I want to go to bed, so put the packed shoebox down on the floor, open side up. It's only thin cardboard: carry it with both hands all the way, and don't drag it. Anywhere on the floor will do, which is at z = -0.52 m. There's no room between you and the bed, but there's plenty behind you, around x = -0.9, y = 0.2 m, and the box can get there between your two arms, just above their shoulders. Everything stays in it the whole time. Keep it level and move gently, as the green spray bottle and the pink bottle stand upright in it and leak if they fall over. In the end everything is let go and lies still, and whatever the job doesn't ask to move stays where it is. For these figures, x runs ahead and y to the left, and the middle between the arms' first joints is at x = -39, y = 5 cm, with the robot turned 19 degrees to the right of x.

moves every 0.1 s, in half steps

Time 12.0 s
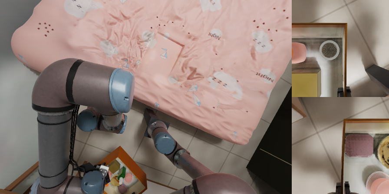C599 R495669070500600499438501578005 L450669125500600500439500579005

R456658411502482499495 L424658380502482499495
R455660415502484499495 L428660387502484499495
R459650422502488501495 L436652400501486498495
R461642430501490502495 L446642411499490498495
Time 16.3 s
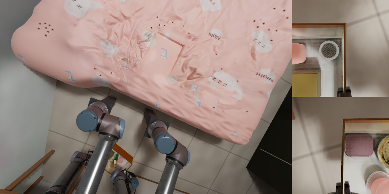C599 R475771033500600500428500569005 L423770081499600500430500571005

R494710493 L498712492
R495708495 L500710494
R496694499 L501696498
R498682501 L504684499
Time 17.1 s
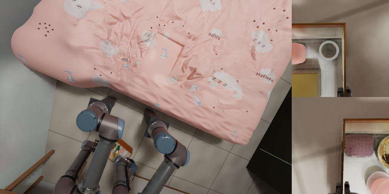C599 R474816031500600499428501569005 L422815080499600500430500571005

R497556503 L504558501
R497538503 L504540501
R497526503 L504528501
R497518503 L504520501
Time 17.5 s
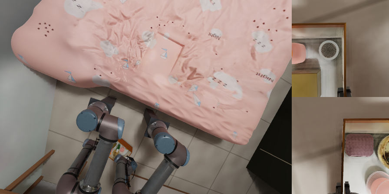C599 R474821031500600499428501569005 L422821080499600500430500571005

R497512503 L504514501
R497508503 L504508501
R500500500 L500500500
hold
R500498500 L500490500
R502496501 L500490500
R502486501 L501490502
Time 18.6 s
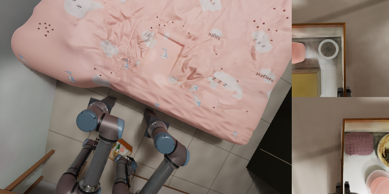C599 R475820031500600500428500569005 L422820080500600500429500571005

R499494498
hold
hold
hold
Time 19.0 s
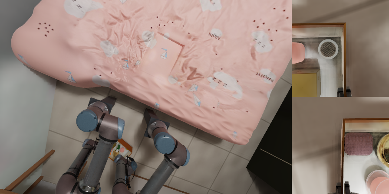C599 R475820031500600500428500569005 L422820080500600500430500571005

hold
hold
R500502500500500500535 L500500500501500502535
R500502500500500500535 L500498500501500502535
R500500500500500500535 L500498500501500502535
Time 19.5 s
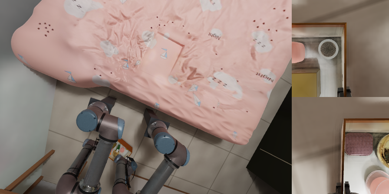C599 R474820031500600500428500569011 L422820080500600500430500571010

R501500502500500500535 L498498501500500500535
R501486502500500500522 L498482501500500500524
R501470502500500500507 L498468501500500500509
R501432502 L500432500
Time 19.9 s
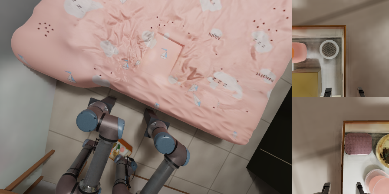C599 R475818031500600500428500569040 L422818080499600500430499571039

R501398502 L500398500
R501370502 L500372500
R501354502 L500354500
R501366504 L501368502
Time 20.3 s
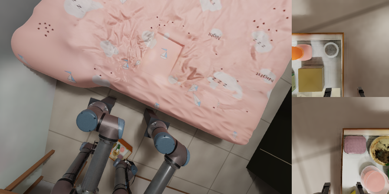C599 R474804031500600500428500569040 L422804080499600500430499571039

R501386504 L501388502
R501422504 L501424502
R501452502 L501452502
R501474502 L501474502
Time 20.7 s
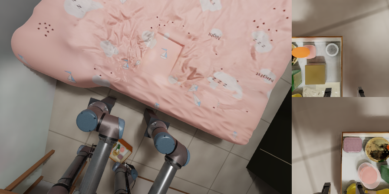C599 R474794031500600500428500569040 L422794080499600500430499571039

R501486502 L500488500
R501492502 L500494500
R501496502
hold
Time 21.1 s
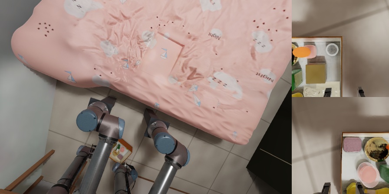C599 R475792031500600500428500569040 L422792080499600500430499571039

hold
hold
hold
hold
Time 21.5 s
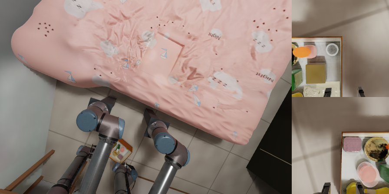C599 R475792031500600500428500569040 L422792080499600500430499571039

hold
hold
hold
hold
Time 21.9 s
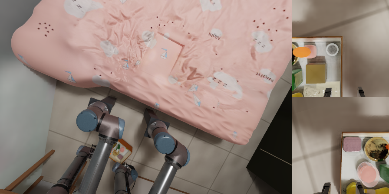C599 R475792031500600500428500569040 L422792080499600500429499571039

hold
hold
hold
hold
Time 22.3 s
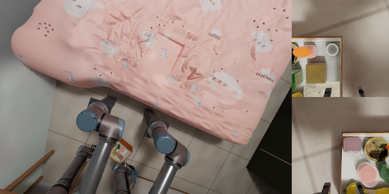C599 R474792031500600500428500569040 L422792080499600500429499571039

done
